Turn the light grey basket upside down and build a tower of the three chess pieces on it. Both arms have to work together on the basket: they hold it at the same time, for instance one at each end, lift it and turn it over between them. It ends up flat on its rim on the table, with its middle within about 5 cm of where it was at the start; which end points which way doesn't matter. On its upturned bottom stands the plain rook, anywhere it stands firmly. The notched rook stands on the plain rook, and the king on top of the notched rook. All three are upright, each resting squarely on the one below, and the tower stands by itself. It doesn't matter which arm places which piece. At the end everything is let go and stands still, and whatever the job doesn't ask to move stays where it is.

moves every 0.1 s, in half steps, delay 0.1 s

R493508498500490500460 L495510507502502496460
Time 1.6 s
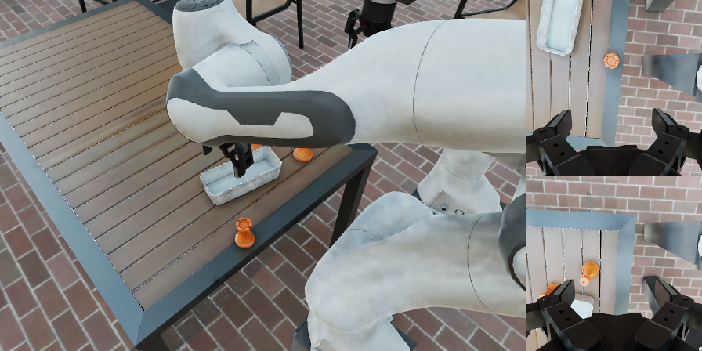C550 R569647468498600499571501430085e656563387 L482647376501600502575501434085e570562296

R486516496499478501460 L491522514503502494460
R468536494497456503460 L479548530508506488460
R455548495494440505460 L471566542511508482460
R442562493493424507460 L460586555515510475460
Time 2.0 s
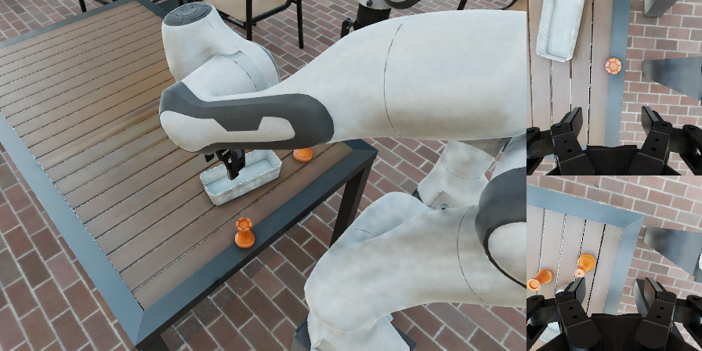C550 R564651467497600498586501449059e654561392 L480654379507600506573499432058e563559301

R438568491494414508460 L454594563518512475460
R435570491494412511460 L453598567520512474460
R435568491495412512464 L453598567518512475464
R437566493495412512473 L453596567520512477473
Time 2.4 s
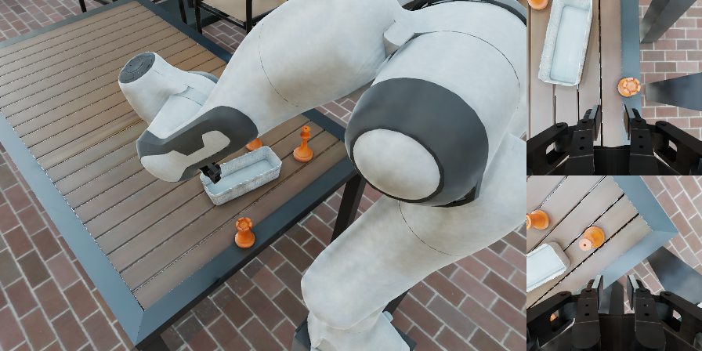C550 R552665464495600491599506512023e645556406 L471674391526595516566495425022e539555319

R434568490496412514482 L454596568521512476482
R434570490496412517491 L453598567523510474492
R435570491495414518500 L451598566521510476500
R438564491498418518500 L450592564522510477500
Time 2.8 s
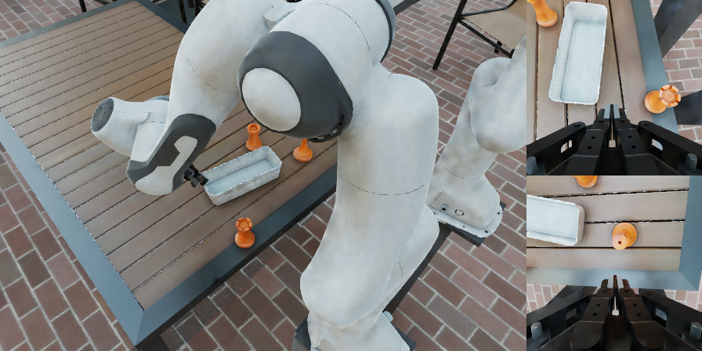C550 R539679462492599485569516570001e629555417 L462695404543586527559495419001e517563343

R459540497498450513500 L474548540512506486500
R461540495498452513499 L471548537513506485499
R476524497500460508499 L486522523509504492499
R458542495498452513499 L479546527511502488499
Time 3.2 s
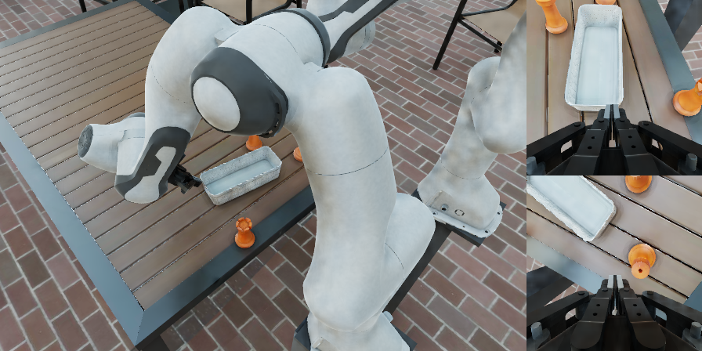C550 R530689460490598480531522592001e615556421 L456707413554578532554497416001e502576354

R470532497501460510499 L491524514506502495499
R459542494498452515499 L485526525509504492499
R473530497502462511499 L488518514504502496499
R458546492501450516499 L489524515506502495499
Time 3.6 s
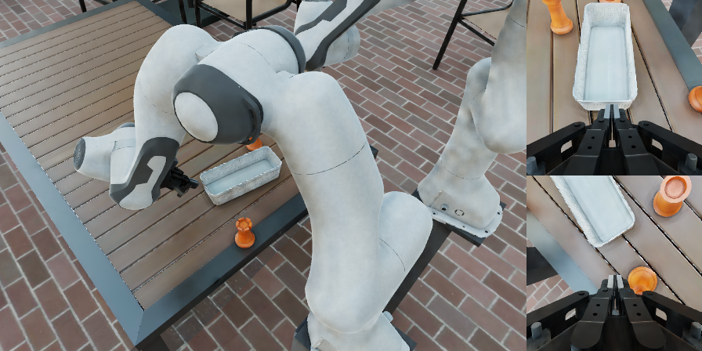C550 R524696459489597477497523597001e604559422 L453714416558573535553499415001e495583358

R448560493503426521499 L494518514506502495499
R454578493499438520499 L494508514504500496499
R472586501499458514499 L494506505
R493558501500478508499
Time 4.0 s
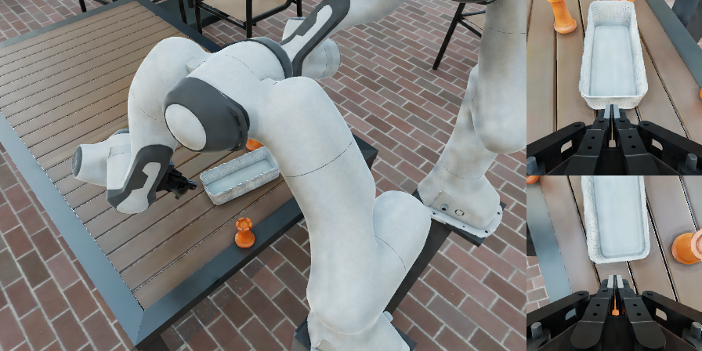C550 R516709457488596473455519587001e591566425 L452717418561571536552499415001e491588359

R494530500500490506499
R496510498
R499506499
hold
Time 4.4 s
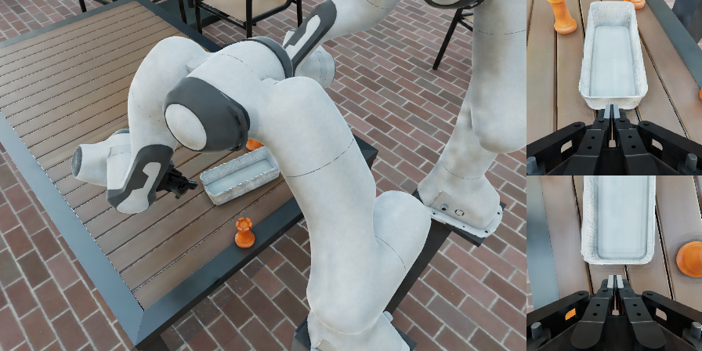C550 R515715457487595472448517583001e585569427 L452717418560571537552499415001e491588359

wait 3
R499514501 L503512500
R499524501 L504524502
R497548500 L508548503
R497558500 L508560503
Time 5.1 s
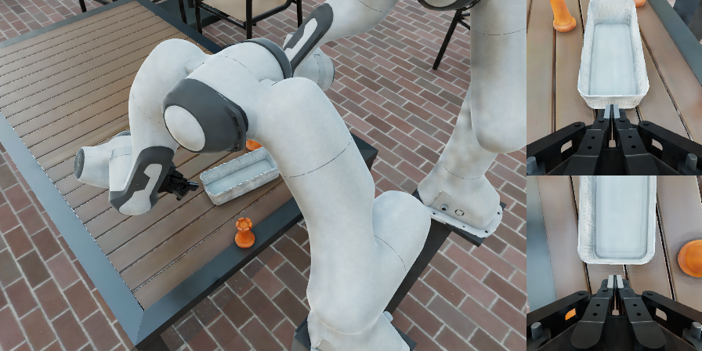C550 R515718457487595472447517583001e583571428 L453720418560571537552500415001e491590360

R493548498 L511548506
R490528498 L512528508
R486506494 L512506511
R488502492 L514502509
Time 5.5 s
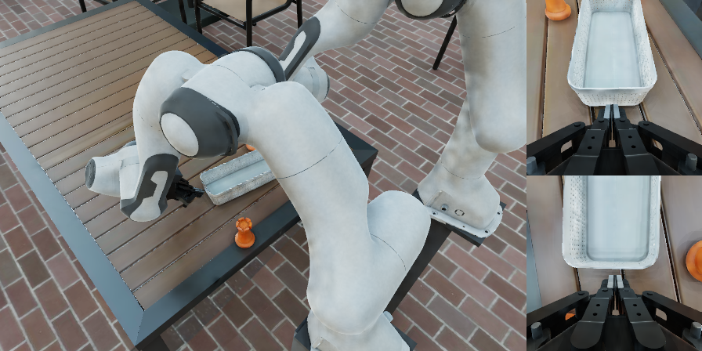C550 R514726457487595472447517583001e577576430 L455728420561571537552500415001e489594362

R489502494 L514502506
R488500492 L514500506
R488494492 L514492506
R485486489 L518486508
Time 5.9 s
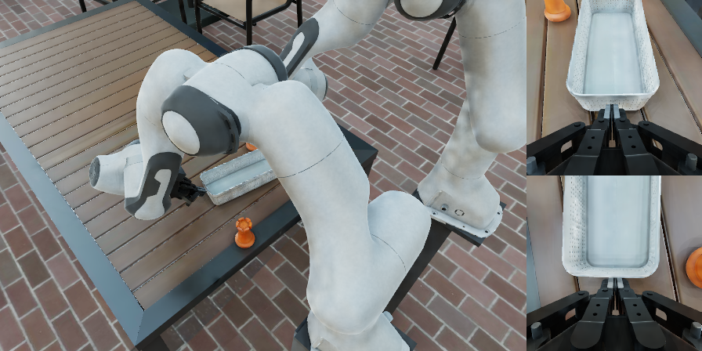C550 R512727456487595472447517583001e577576430 L456728421560571537552500415001e489593362

R485462489 L518464508
R486442488 L518446508
R489444488 L519450507
R491464487 L519468507
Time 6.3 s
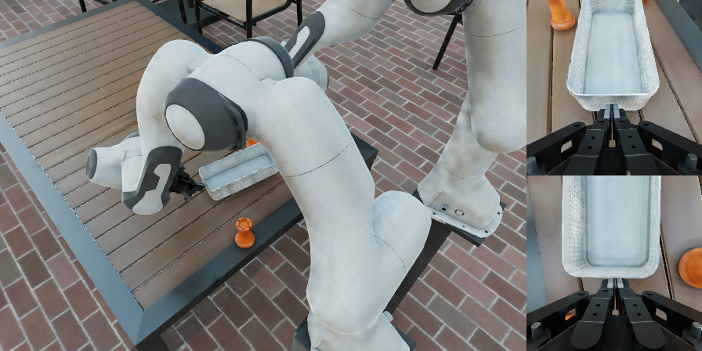C550 R512720456487595473447517583001e580573429 L456721421559572538553501415001e492589360

R491488487 L522494507
R489494488 L519498507
R486492488 L518498508
R486492488 L518498508
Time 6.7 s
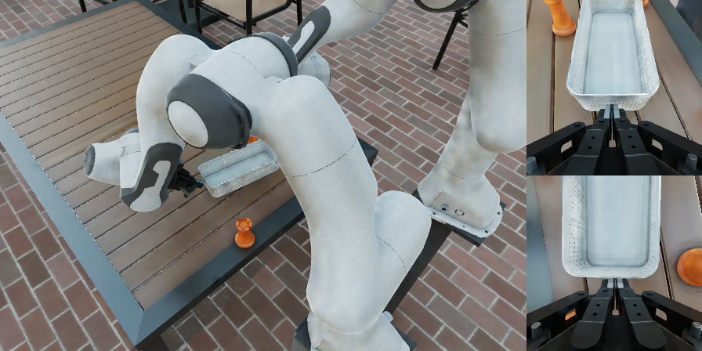C550 R512718456487595473447517583001e583571428 L456719421559572537553501415001e493587359

R486492488 L518498508
R486492488 L518498508
R486492488 L518498508
R488492489 L518498508
R488492489 L518498508
R488492489 L518498508
R486494488 L518498508
R486494488 L518498508
R486494488 L518498508
R488480489491500502499 L518484508498500491499
R488466489484500503499 L518470508494500487499
R485438492466504504499 L517442509486500472499
R483424493456508505499 L515426511479500462499
R482422495444512507499 L514426512475500455499
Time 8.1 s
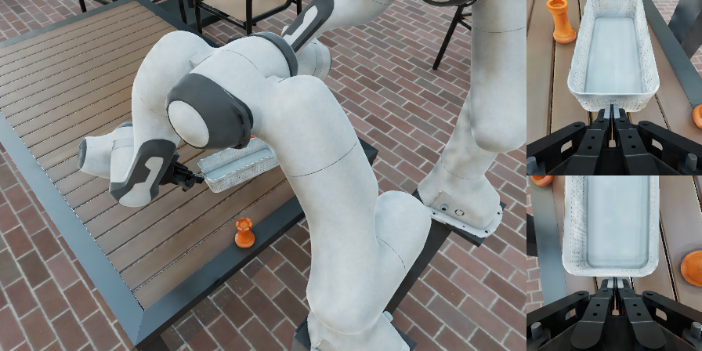C550 R513710456486590458449530581001e586570431 L457711421566567533554488417001e492587359

R482432492440516505499 L511436512473498452499
R484448488439518504499 L514450512471494450499
R481456491440520503499 L512452511470492452499
R481462488441524500499 L511460512471488453499
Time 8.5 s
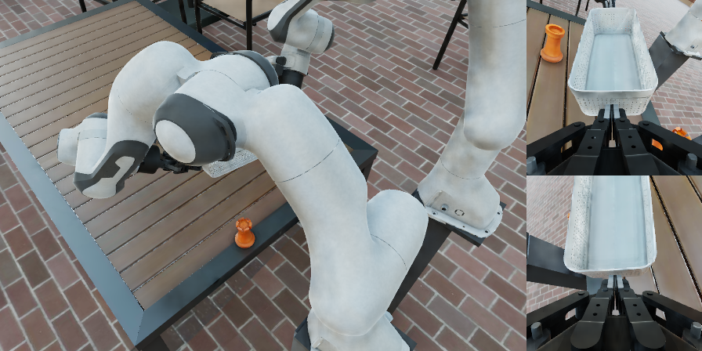C550 R512698457476565428458560568001e588573441 L457699421584548525548454425001e486595359

R484466488442528498499 L512462513471486453499
R484472488442532496499 L512472513468484453499
R484476485442534493499 L514474512467484454499
R484480485445536490499 L512478513464480457499
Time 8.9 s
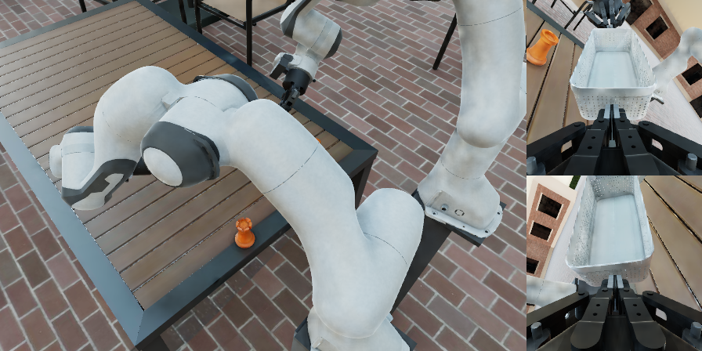C550 R512691456460531414472585544001e587579452 L457692421593524527536425445001e479605357

R485484484447538486499 L514482512462478458499
R487486482447538483499 L515486511464478460499
R487486482449540482499 L518490511462476461499
R487492482453542475499 L518494511459474464499
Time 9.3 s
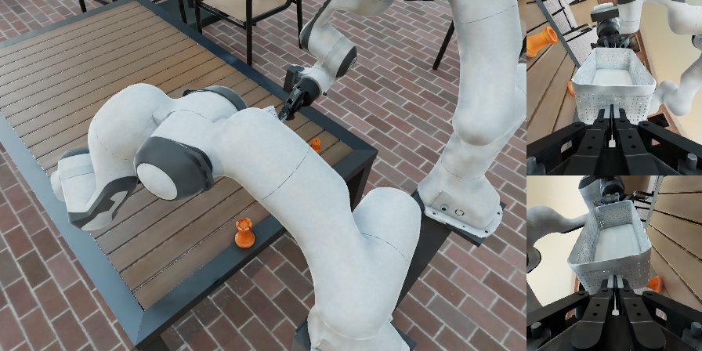C550 R512689456437504422491599512001e589582457 L458689421592506540518405473001e476608355

R487492480453542469499 L519492509456474467499
R487490480456542467499 L518492508453474469499
R487490480458540465499 L518496508452474471499
R491492481460538458499 L518500508450474475499
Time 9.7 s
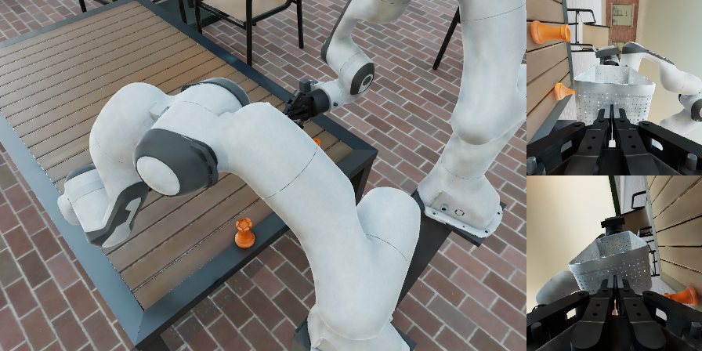C550 R511688455415498447512597477001e593578455 L458688421582501557496400508001e478601352

R494492484463536456499 L517500507452474476499
R492492485467534452499 L514500506450476480499
R494494484467532449499 L514502506447478480499
R494498484469528447499 L514506506446480484499
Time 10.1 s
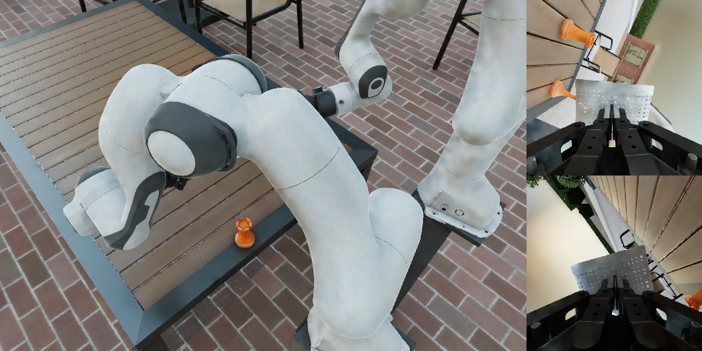C550 R512689455406518471532578446001e600566441 L458688421571512570475412541001e485590351

R492500485470526446499 L514506506447480486499
R489508488472522445499 L514514506445482487499
R488510489473518443499 L514518506447484489499
R486514491477514448499 L514524506451490490499
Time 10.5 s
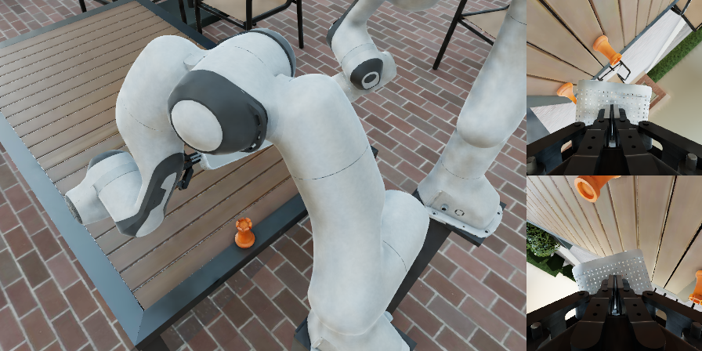C550 R513691454415550482544548424001e607559427 L458691421561534571458438566001e495580352

R486518491478510452499 L514524506454492491499
R486524488478504455499 L512528505458494492499
R486528491480502456499 L514530506459496494499
R485532495482502459499 L514536509461498492499
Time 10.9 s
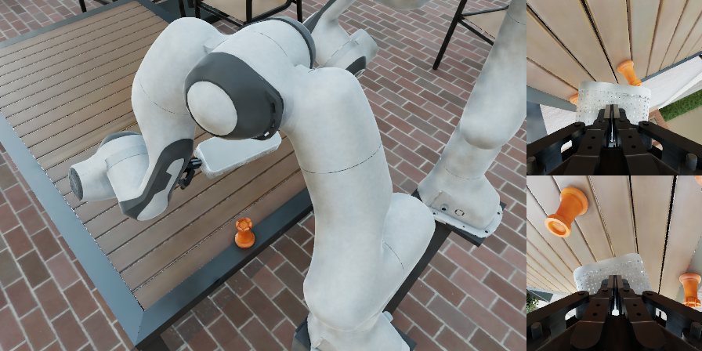C550 R513696455437575479550519415001e604560425 L458697420558554561450464579001e500577355

R486538491482500459499 L511542509462498494499
R485554492480498456499 L511560509459500494499
R482570495478496452499 L512572511456500494499
R483578496485496468499 L512580513471502494499
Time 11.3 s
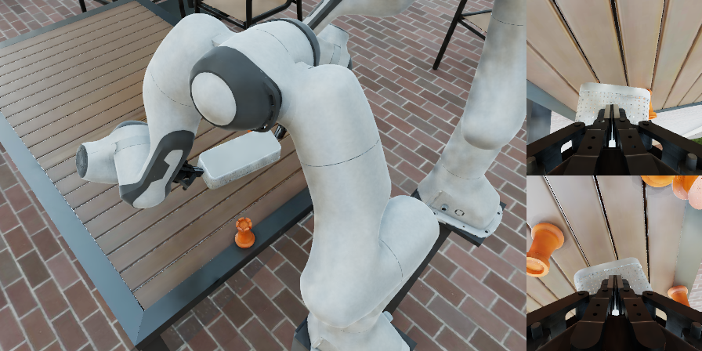C550 R513706455462587470550492414001e596564430 L457708420558568545446491584001e501581361

R483578496494496487499 L511582512486502496499
R486554488 L514560506
R485536489 L511540509
R483514491 L509516510
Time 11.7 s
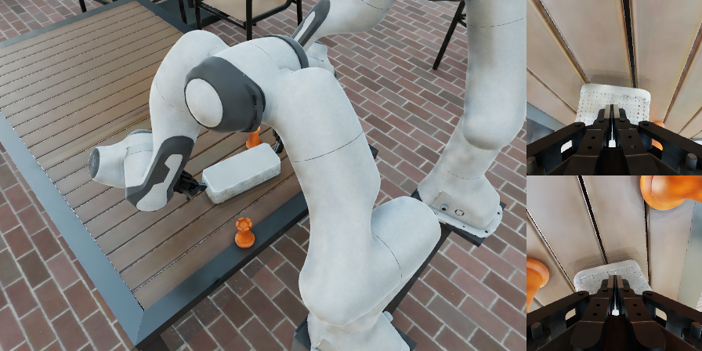C550 R513722455473590465551483415001e585573438 L457723420559572537447500585001e497590368

R485510489 L514512509
R488510489 L514512509
R486508491 L512510511
R488506489 L512510508
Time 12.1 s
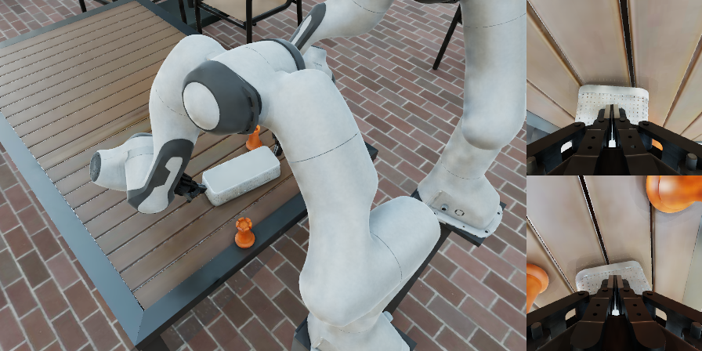C550 R512724456472590466551483415001e583575439 L457726420559572537447500585001e496592368

R489504491 L511508506
R496500496 L501504501
R503498500 L494502497
R510498505 L486502491
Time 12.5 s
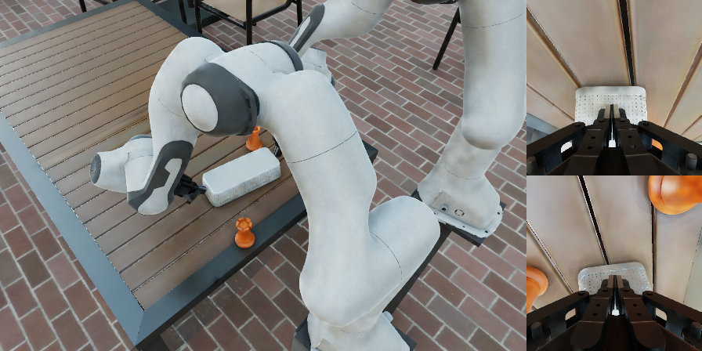C550 R512725455472589465551483416001e583575440 L457727420559571537447500585001e495593369

R517500509 L479502486
R512498505 L486500491
R504498499 L496500498
R499498496
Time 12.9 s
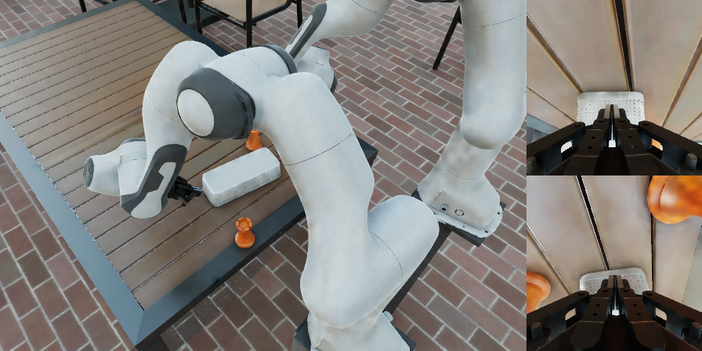C550 R514726457472589465551483416001e583575441 L454727419560571538447500585001e494594368

R500498497
hold
hold
hold
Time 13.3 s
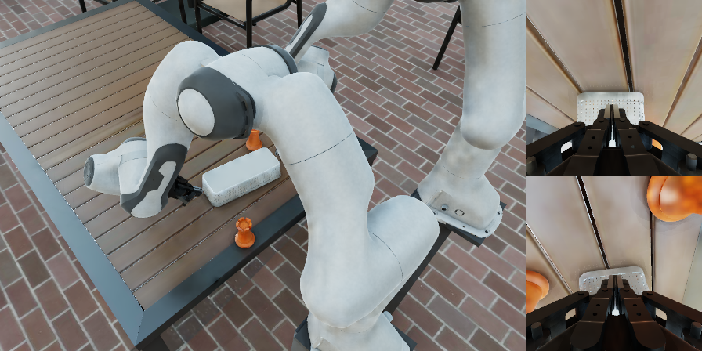C550 R514725457472589465551483416001e583575440 L454727419560571537447500585001e494594368

hold
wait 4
R501488501502502496540 L497488497500500500540
R501476501503502494540 L495474494500500500540
R500448500507502493540 L493448477495500507540
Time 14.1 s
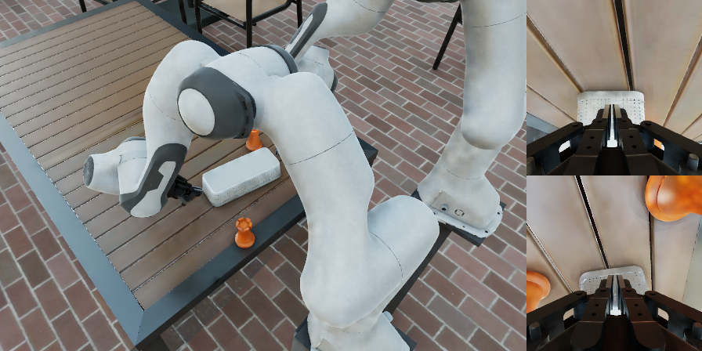C550 R514724457473590466550483415009e584574439 L454726419560571537447501585008e495593368

R499432501509504489540 L492432459491500517540
R473432530518508481540 L498424426481500530540
R446444554526512472540 L503426405475500541540
R427472571530514470531 L507428394472500544540
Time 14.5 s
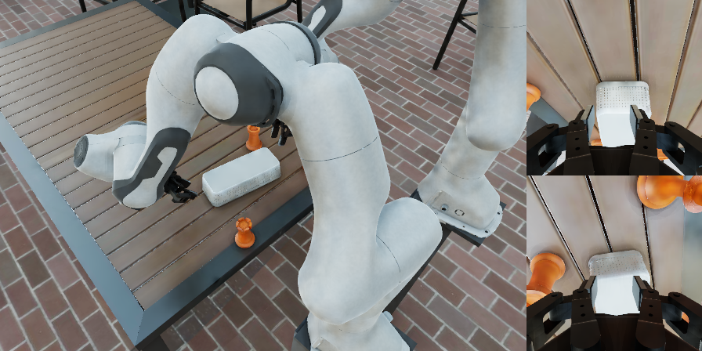C550 R511710460480595476544487411043e588568431 L451712408548583529447500585043e504579361

R427488574528512472523 L507426397474498543537
R441498566522510480514 L501428400474500543529
R455496552516508482506 L502430401475500541520
R472496531512506489500 L505444420479500533512
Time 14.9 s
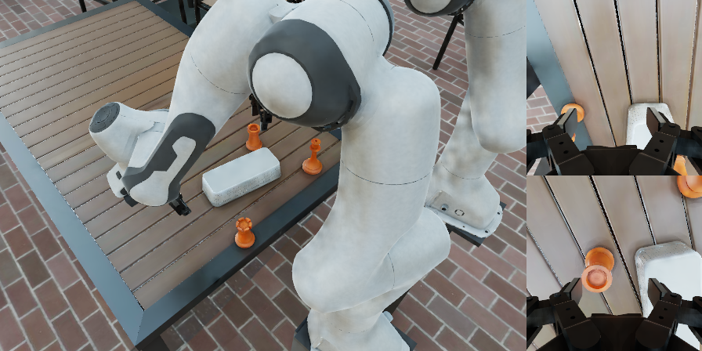C550 R497707474495600495535497406070e580573428 L450697387519597512447500585078e521562343

R475498523510504491500 L502454434483500526500
R488502511504502496500 L499472457488500519500
R497504508 L501480472492500515500
R500502503 L502494487495500507500
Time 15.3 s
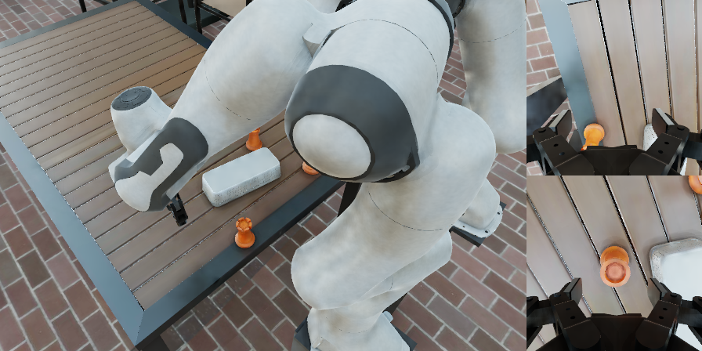C550 R493706477501600500532500405070e576576427 L450688375502600501447500585085e529556323

L502498496
hold
hold
hold
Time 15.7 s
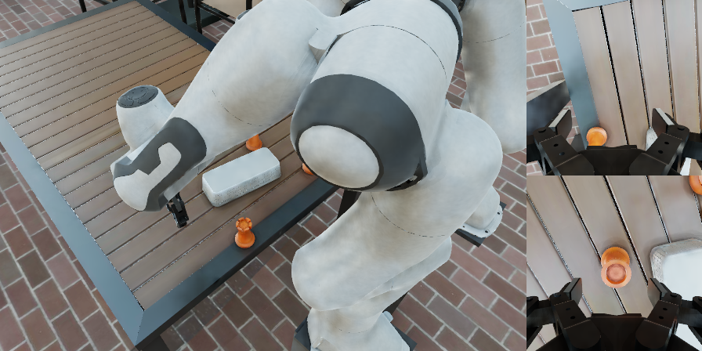C550 R493706478501600500532500405070e576576427 L450688374500600499447501585085e529556321

hold
hold
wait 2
R500516500500500500489
R499530499500500500489
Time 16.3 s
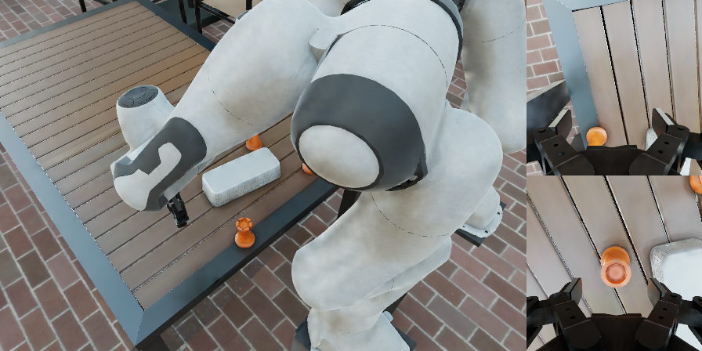C550 R493707477500600500532500405068e575577428 L450688374500600499447501585085e530556321

R500554497500500500493
R497562497
R499552499
R497534500
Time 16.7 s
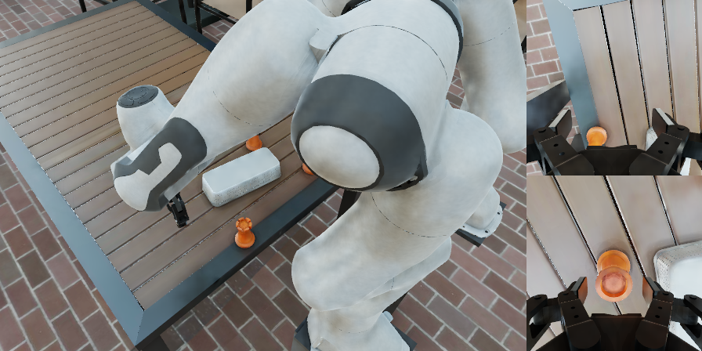C550 R494717477501600500532500405059e572581429 L450688374500600499447501585085e530556321

R499510499
hold
hold
hold
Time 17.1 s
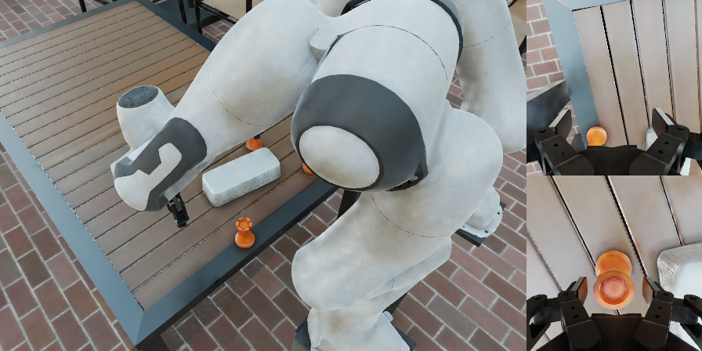C550 R493720477500600500532500405059e570583430 L450688374500600499447501585085e530556321

hold
R500498500500500500460
R500498500500500500460
R500498500500500500460
R501500499500500500460
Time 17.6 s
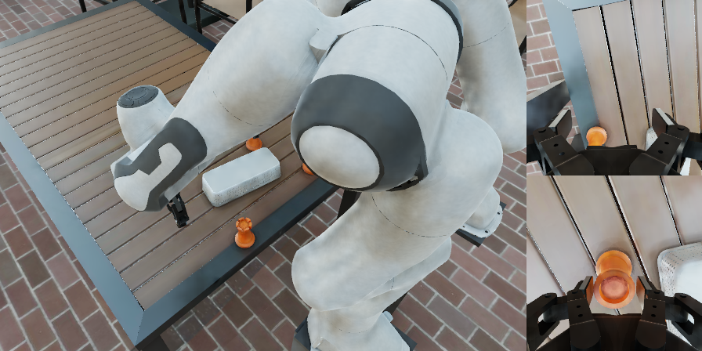C550 R493720477500600500532500405043e570583430 L450688374500600499447501585085e530556321

R501500499500500500461
R500500500500500500461
R500486500500500500461
R500474500
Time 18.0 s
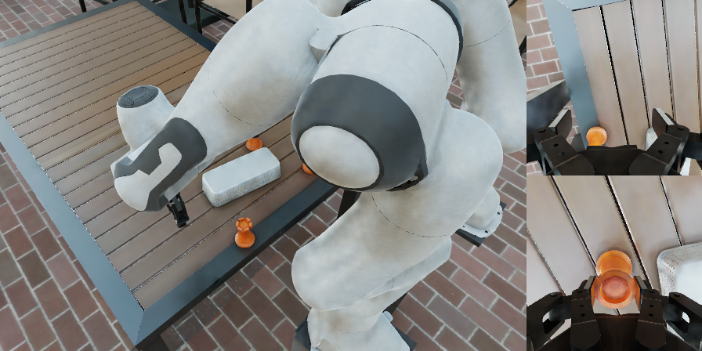C550 R493720477500600500532500405039e570582429 L450688374500600499447501585085e530556321

R503442500500502500490
R504420502501504499490
R500402479501508499490
R494398457501510499490
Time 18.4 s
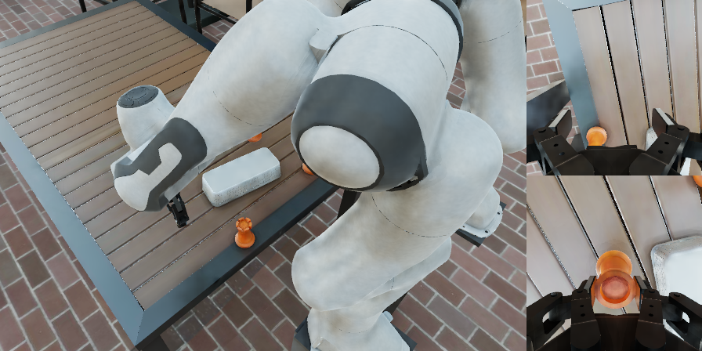C550 R493707476500600500530500405039e575577427 L450688374500600499447501585085e530556321

R486444416501510499490
R480486391501512499490
R478520383501512499490
R474516391503510500490
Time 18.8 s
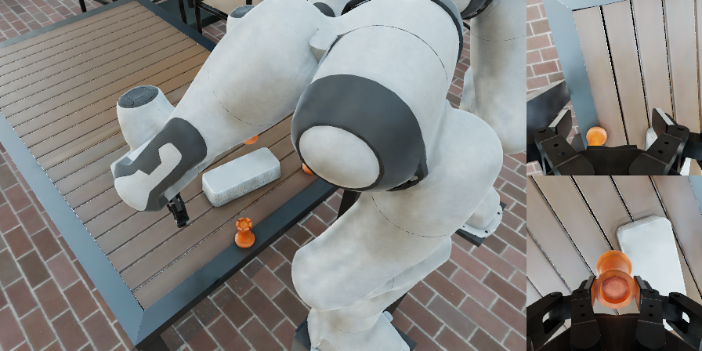C550 R489697457500600499522499402039e581570420 L450688374500600499447501585085e530556321

R483506421501508499490
R486506437501506499490
R492506461501506499490
R493506474
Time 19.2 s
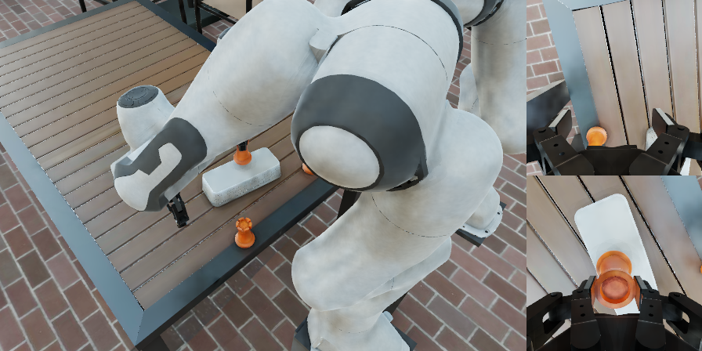C550 R486698440501600499517499401039e580571415 L450688374500600499447501585085e530556321

R495504491
R496502498
R497502503
hold
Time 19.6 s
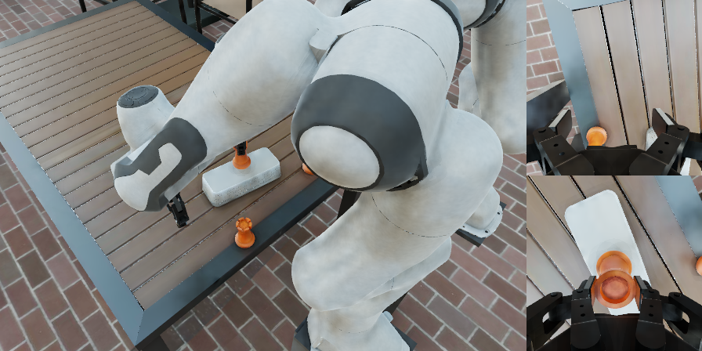C550 R485699438501600500516499401039e580571414 L450688374500600499447501585085e530556321

hold
hold
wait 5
R502510496
R505520490
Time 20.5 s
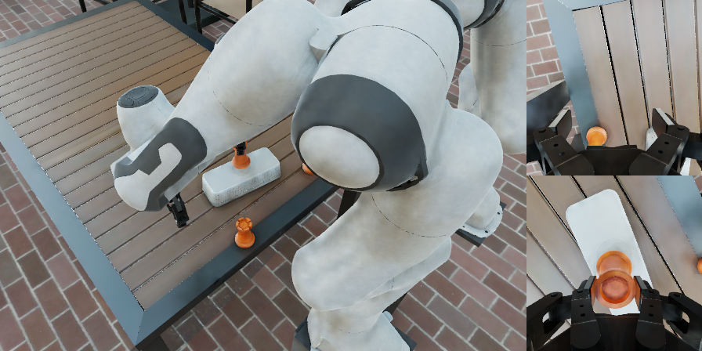C550 R485699438501600500516500401039e579571414 L450688374500600499447501585085e530556321

R505528490
R502528493
R500520500
R499514499
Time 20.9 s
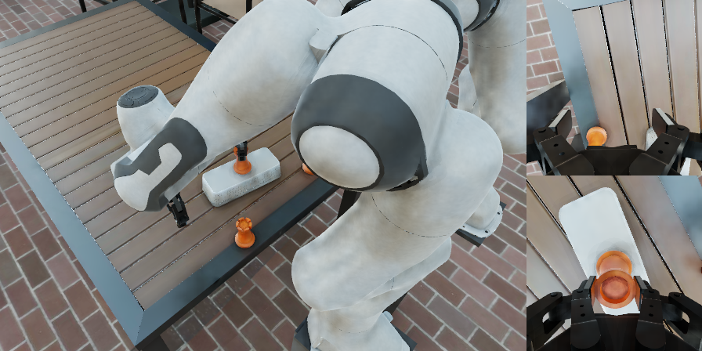C550 R485704437501600501516501401039e578573413 L450688374500600499447501585085e530556321

R499506499
R500504497
R500504497
R500504497
R500504497
R500504497
R500504497
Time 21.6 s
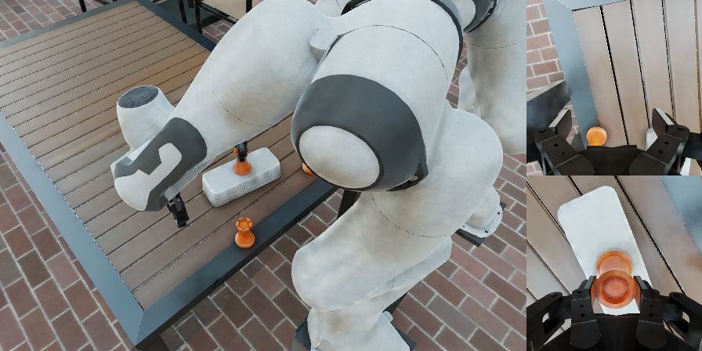C550 R485705437501600500516500401039e577573414 L450688374500600499447501585085e530556321

R500504497
hold
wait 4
R500502497499500501531 L511506503500504500485
R500502497499500501531 L522512507500508500485
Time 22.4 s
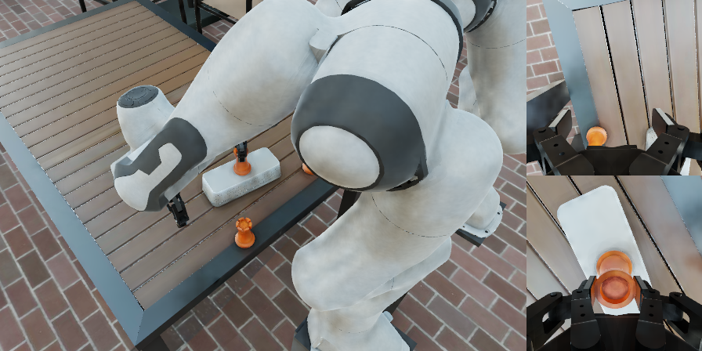C550 R485705437501600500516500401039e577573414 L451688374500600499447501585083e530556321

R501502499500500500531 L546524515501518501488
R501496501500500500523 L560530519501524501500
R500480503500500500515 L585542526500530500500
R501470501500500500506 L596548526500536500500
